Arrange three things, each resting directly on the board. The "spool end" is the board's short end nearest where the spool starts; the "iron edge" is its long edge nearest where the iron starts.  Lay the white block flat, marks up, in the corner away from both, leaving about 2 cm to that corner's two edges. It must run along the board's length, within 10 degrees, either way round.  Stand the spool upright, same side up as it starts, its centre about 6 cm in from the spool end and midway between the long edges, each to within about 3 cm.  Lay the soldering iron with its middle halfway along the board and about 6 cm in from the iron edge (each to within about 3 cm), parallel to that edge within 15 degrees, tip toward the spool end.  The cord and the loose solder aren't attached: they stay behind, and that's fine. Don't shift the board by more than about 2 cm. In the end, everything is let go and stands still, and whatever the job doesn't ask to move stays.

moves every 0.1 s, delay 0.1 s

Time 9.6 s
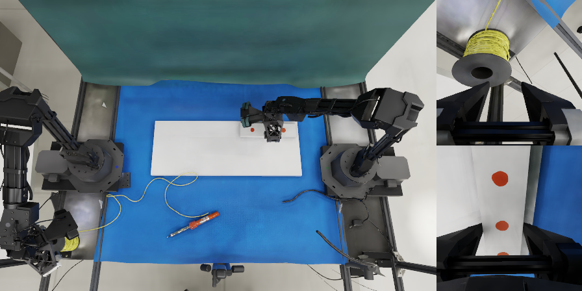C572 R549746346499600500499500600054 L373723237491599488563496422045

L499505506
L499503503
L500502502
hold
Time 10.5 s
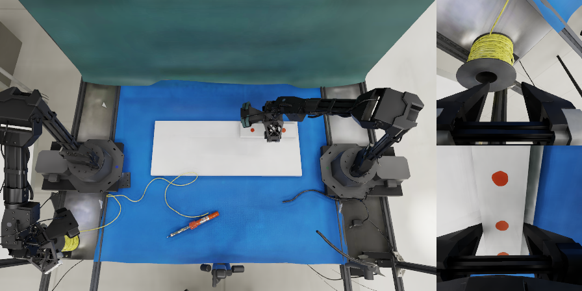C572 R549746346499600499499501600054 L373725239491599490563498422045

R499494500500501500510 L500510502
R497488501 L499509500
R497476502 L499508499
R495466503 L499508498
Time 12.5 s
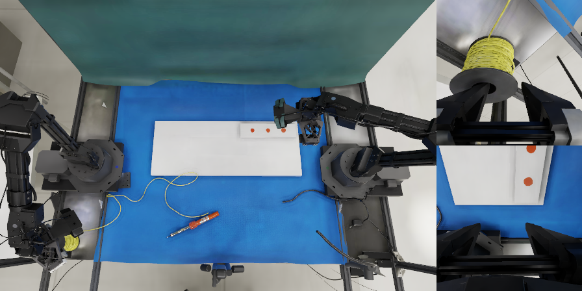C572 R571716333499600499499501600064 L373730238490599489563498423045

L500503502
L500503502
L500503502
L500503502
L500503502
L500503502501501500460
L500503502501501500460
L502503501501501499464
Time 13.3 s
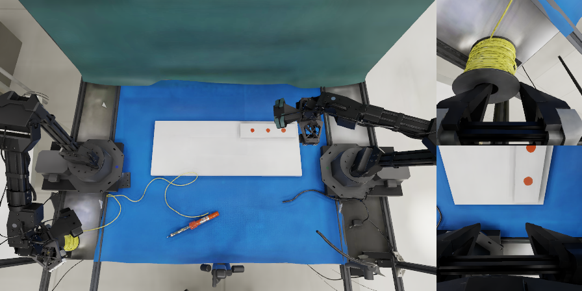C572 R572716333499600499499501600064 L372731239490599490563498422037

L501503500501500499464
L501503500501500499464
L503489501
L505475501
L506465500
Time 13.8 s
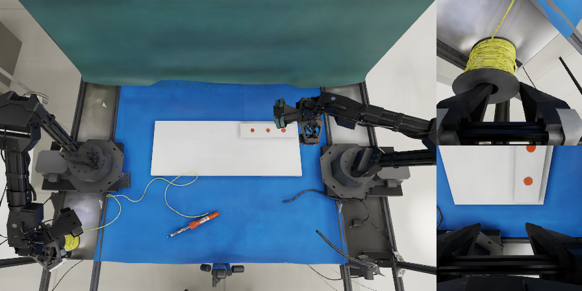C572 R572716333499600499499501600064 L373730240491599492562500422037

L505456494496499501490
L505467492495499501490
L503479492496499500490
L502487492497499500490
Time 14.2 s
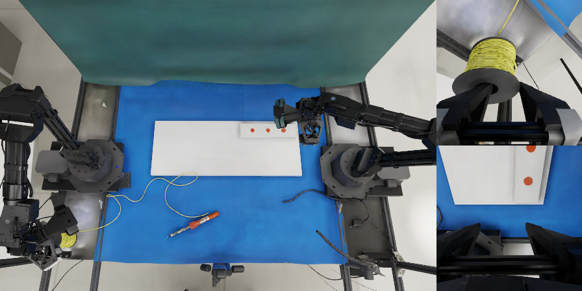C572 R572716333499600499499501600064 L374722242491599494562501421037

L501489492496499500490
L501490492496499501490
L501489492496499501490
L501491493497499501490
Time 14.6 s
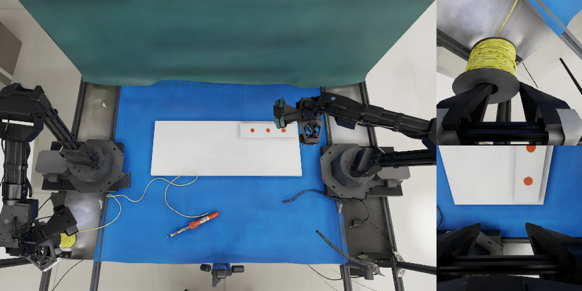C572 R572716333499600499499501600064 L374720241491599493562500421037

L500495496
L500497498
hold
hold
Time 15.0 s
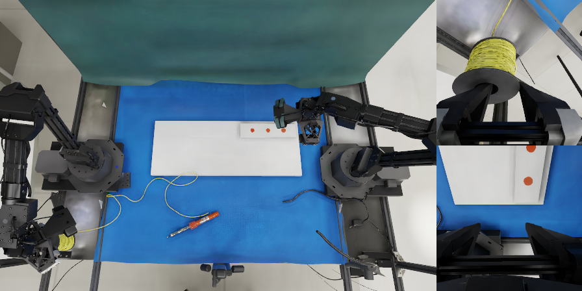C572 R572716333499600499499501600064 L374719240491599491562499422037

hold
hold
L517499501
L534497503
L556494504
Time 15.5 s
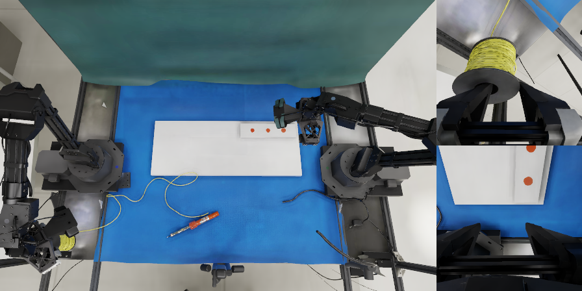C572 R572716333499600499499501600064 L377718240490599491561499421037

L567493506
L571493510501498499490
L571492513
L568494520
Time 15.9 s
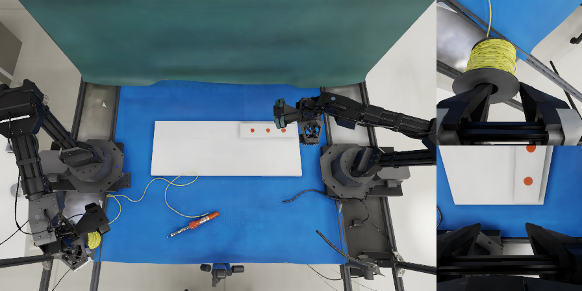C572 R572716333499600499499501600064 L401716242491599491561498421037

L567496526
L564498534502498500490
L561499539
L556501545
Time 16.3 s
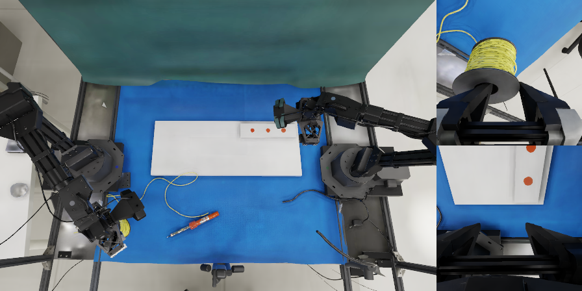C572 R572716333499600499499501600064 L424713252492599491562498421037

L553502550
L548503555
L544503558502499501490
L538504563
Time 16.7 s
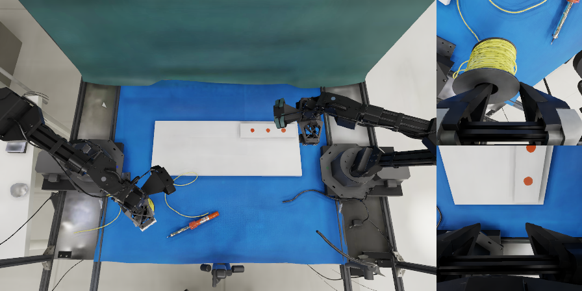C572 R572716333499600499499501600064 L443713270492599491562498421037

L532505566
L524506569
L519506571
L512507572502499501490
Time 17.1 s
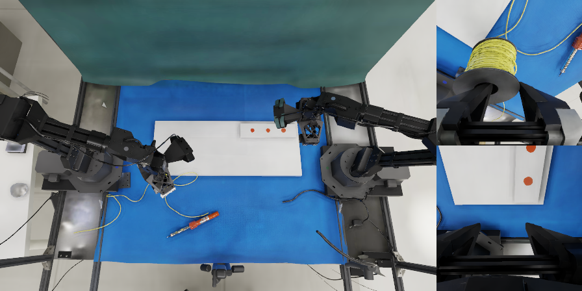C572 R572716333499600499499501600064 L453714293492599492562499421037

L508508573
L505513567
L504517562
L503522538
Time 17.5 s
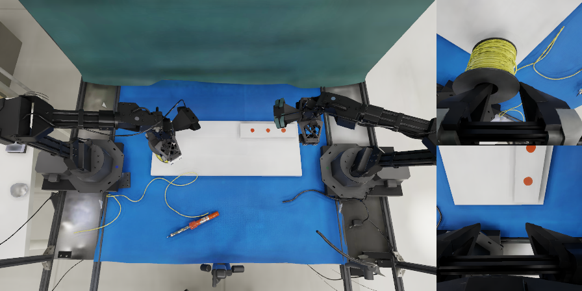C572 R571716333499600499499501600064 L456717318491599493562500421036

L502524517
L501521502
L497521498
L496514498
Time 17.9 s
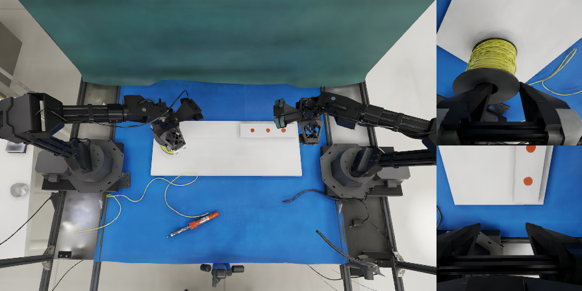C572 R571716333499600499499501600064 L458723325493600493563499423036

L495510498
L495507498
L494507498
L494507497
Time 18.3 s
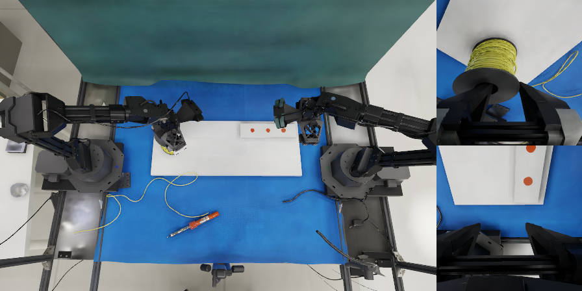C572 R571716333499600499499501600064 L458724326493600493563499423036

L494506498
L496504498
L498503499
hold
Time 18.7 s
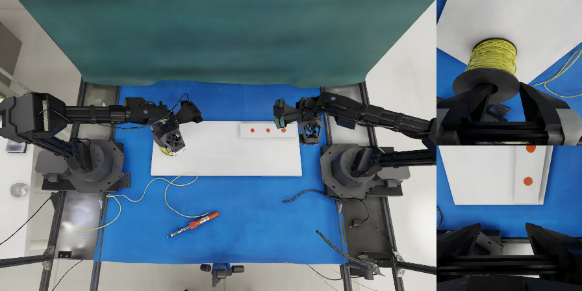C572 R571716333499600499499501600064 L457725325491599493563500422036

hold
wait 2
L500500500501500500514
L500500500501500500510
L499500500500500500508
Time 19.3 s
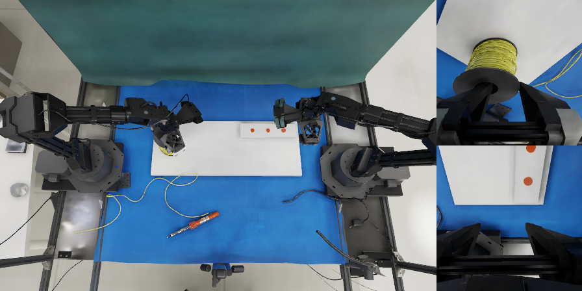C572 R571716333499600499499501600064 L457726325491599494562501422041

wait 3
L502494500
L505487500
L506476501
L508467502
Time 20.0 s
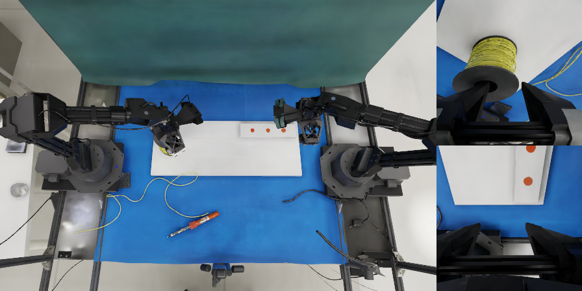C572 R571716333499600499499501600064 L457724324489599493562502421045

L509464491501500497500
L508465480501501496500
L517482457501505496500
L526498440501508495500
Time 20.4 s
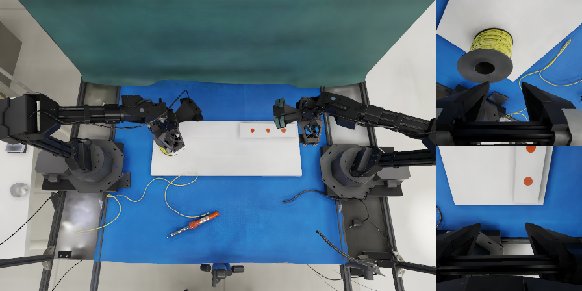C572 R571716333499600499499501600064 L458715321490599494563502422045

L532509429501509494500
L534514427501509494500
L534515428501509495500
L534515429502509495500
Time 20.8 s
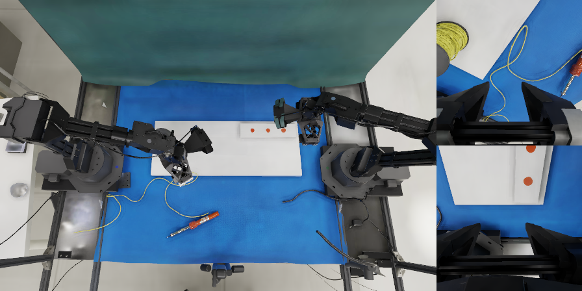C572 R571716333499600499499501600064 L467719298494600496555500417045

L533514428502508494500
L534514427501508494500
L531519432501508495500
L529523438501508495500
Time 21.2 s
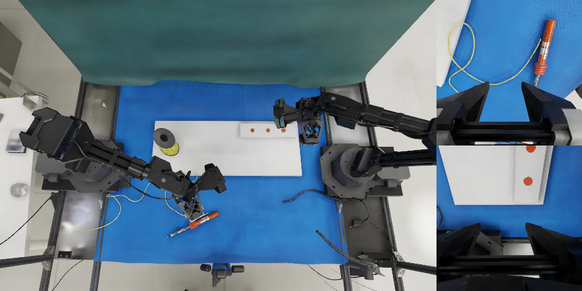C572 R571716333499600499499501600064 L478726273499600499548500412045

L520529458501505496500
L513532475500503497500
L508520489499501497500
L507506495
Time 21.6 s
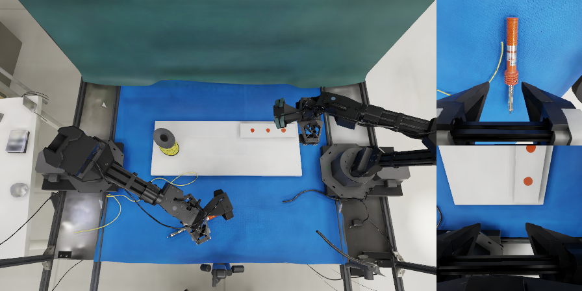C572 R571716333499600499499501600064 L483737260501600500543500410045

L503498497
L501498498
L501498498
L501498498
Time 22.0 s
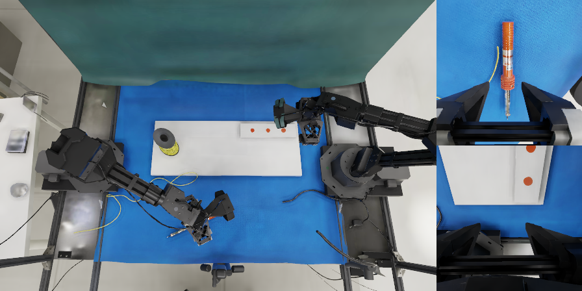C572 R571716333499600499499501600064 L484738260503600500543499410045

L501498498
L501498499
L501498499
L501498499
L501498499
L500498498
L500499498
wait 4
L500510497
L499522496
L498532497
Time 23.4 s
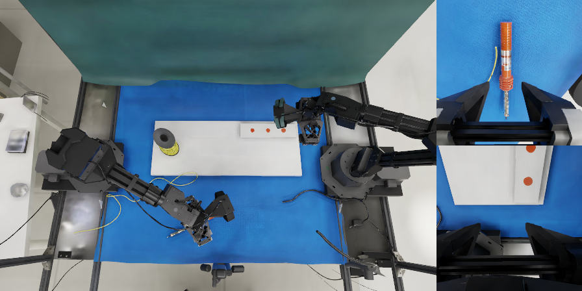C572 R571716333499600499499501600064 L485739259504600499543498410045

L495538500
L495527502
L495516503
L495509503
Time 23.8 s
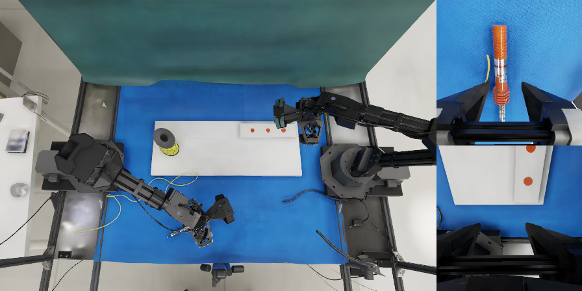C572 R571716333499600499499501600064 L485747258505600499543497410045

L495508503
L496506503
L498503502
L499502501500500501460
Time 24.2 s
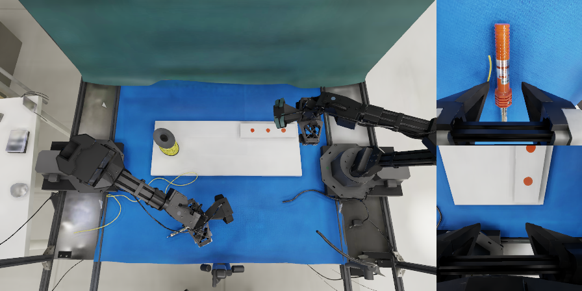C572 R571716333499600499499501600064 L484749258503600499543498410045

L500500501500500501460
L500499500500500500469
L501500501500500500484
L501499500500500500484
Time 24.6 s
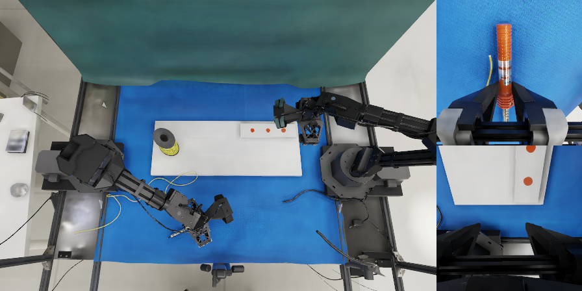C572 R571716333499600499499501600064 L484749258503600500543498410016

L500499500500500500484
L500489500
L501478500
L503464499
L506451497499500497490
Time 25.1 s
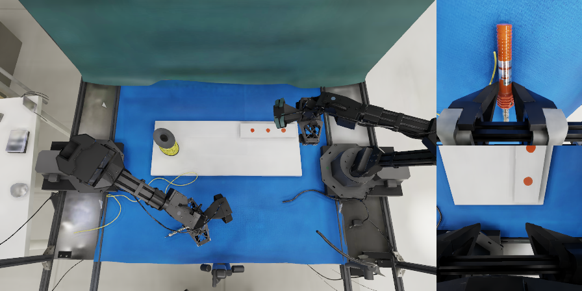C572 R571716333499600499499501600064 L482747259500600501543501410016

L507451496498500496490
L507457496498500497490
L507470497498500497490
L505480497498500497490
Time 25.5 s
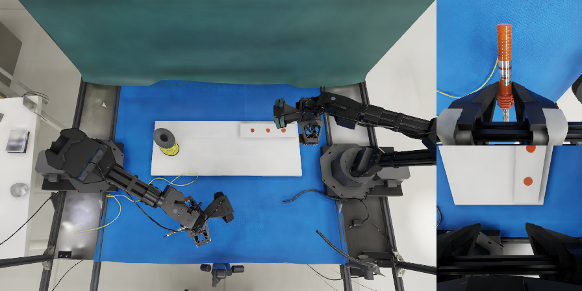C572 R571716333499600499499501600064 L483736259500600501543501410016

L505486497498500497490
L506487497498500497490
L506487497498500496490
L506488497498500496490
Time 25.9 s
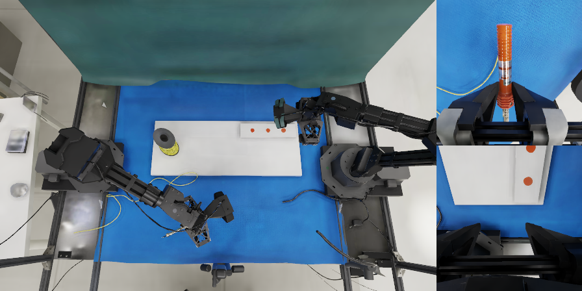C572 R571716333499600499499501600064 L483734259500600501543501410016

L505491498499500497490
L503494498
L502497499
hold
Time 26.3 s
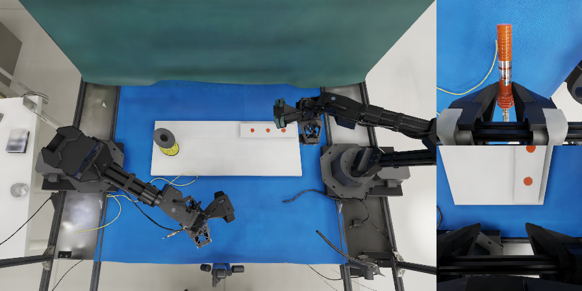C572 R571716333499600499499501600064 L484732258503600500543499410016

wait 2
L508500515500504500490
L516499530500507500490
L527499550500509500490
L533500563500509500490
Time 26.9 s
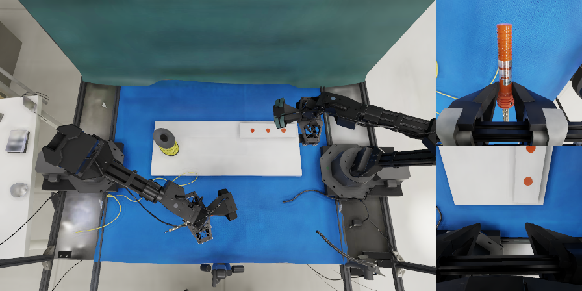C572 R571716333499600499499501600064 L487731264503600500535499406016

L535502568501510501490
L535505568501510501490
L533508566501511502490
L533508566500512502490
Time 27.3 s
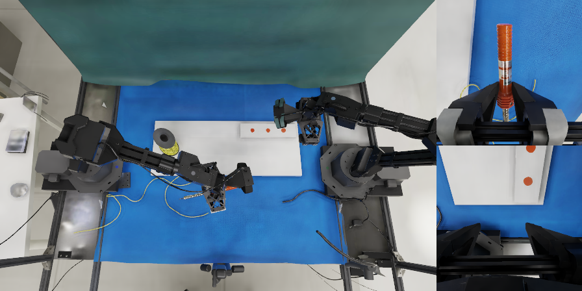C572 R571716333499600499499501600064 L500729287504600500521499402016

L533508566500512502490
L533508566500511502490
L526522551500508502490
L519536537500505502490
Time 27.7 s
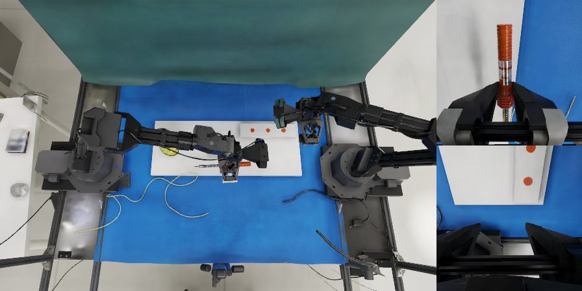C572 R571716333499600499499501600064 L511730309504600500505500400016

L510539518500503502490
L505535505
L502527501
L499523500
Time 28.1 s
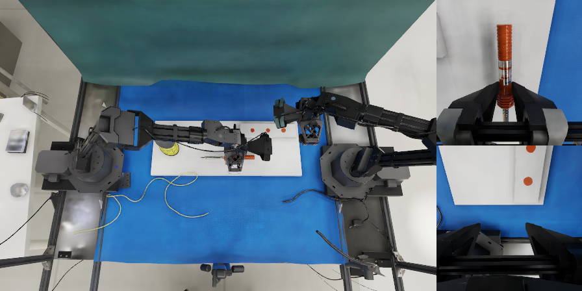C572 R571716333499600499499501600064 L516739316503600501502501400016

L498517500
L496514500
L494512500
L495511500
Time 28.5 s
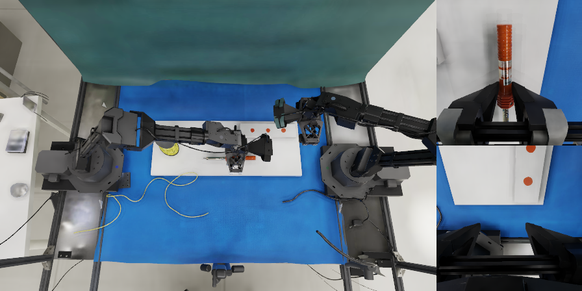C572 R571716333499600499499501600064 L517742316505600501502501400016

L494511499
L496509499
L497506499
L499503499
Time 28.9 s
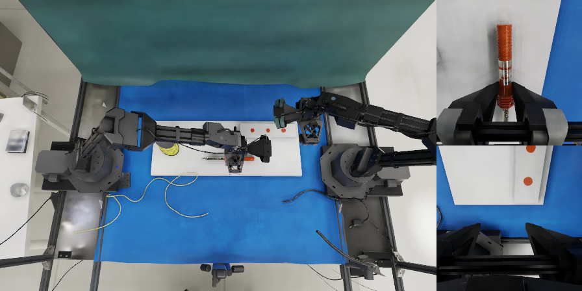C572 R571716333499600499499501600064 L516744316503600501501500400016

hold
hold
hold
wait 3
L500500500500500500523
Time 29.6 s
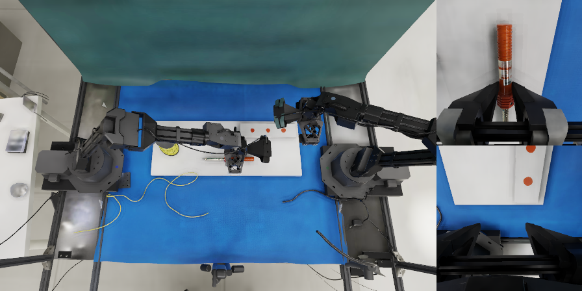C572 R571716333499600499499501600064 L515744316502600500501500400016

L500500500499500500523
L500500500500500500517
hold
hold
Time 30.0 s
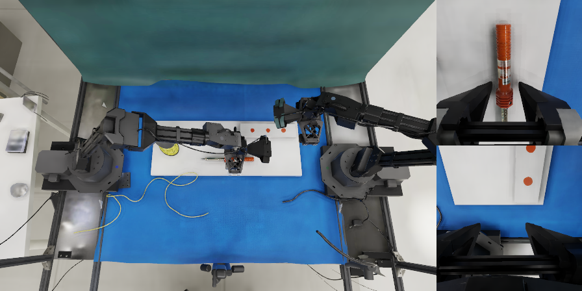C572 R571716333499600499499501600064 L515744316502600500501500400037

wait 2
L501494501
L503488500
L503476500
L505466500
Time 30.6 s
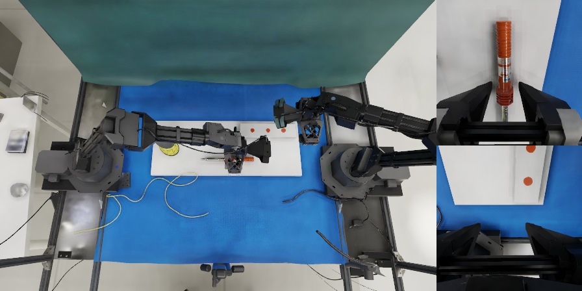C572 R571716333499600499499501600064 L515744316500600500501500400037

L500457500
L497449500500500496500
L482446499500500495500
L467448498500500496500
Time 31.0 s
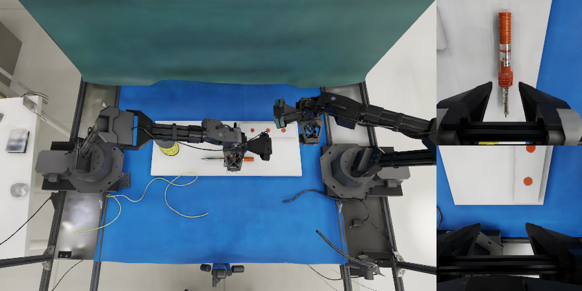C572 R571716333499600499499501600064 L512734316499600500501500400037

L464458498
L468468498
L481480499
L491488500
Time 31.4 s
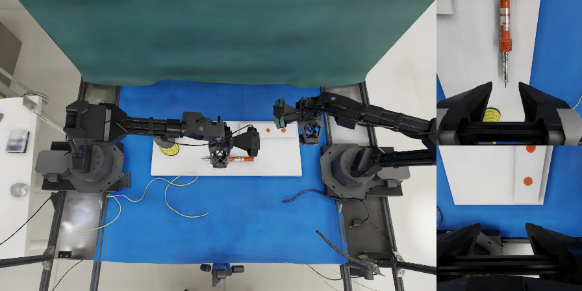C572 R571716333499600499499501600064 L502722315501600500501500400037

L497492500
L499493501
L499493500
L499493501
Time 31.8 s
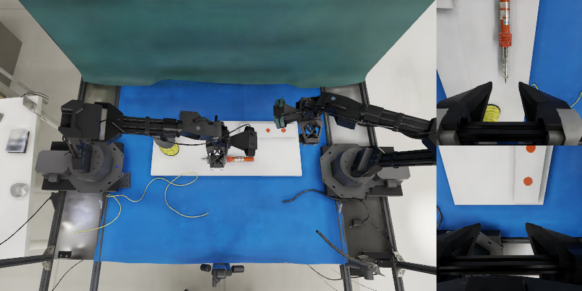C572 R571716333499600499499501600064 L500721315501600500501500400037

L500494501
L500498501
hold
hold
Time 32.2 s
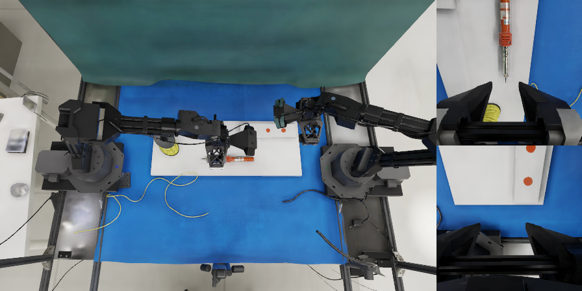C572 R571716333499600499499501600064 L500720315502600500501500400037

hold
hold
hold
hold
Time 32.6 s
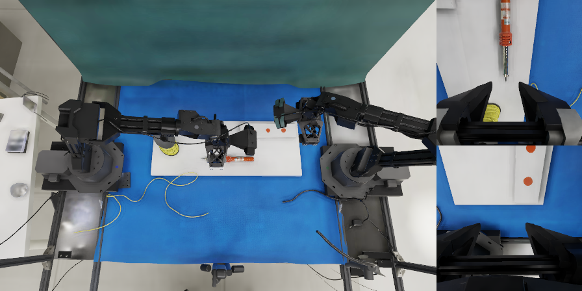C572 R571716333499600499499501600064 L500720315502600500501500400037

hold
hold
hold
hold
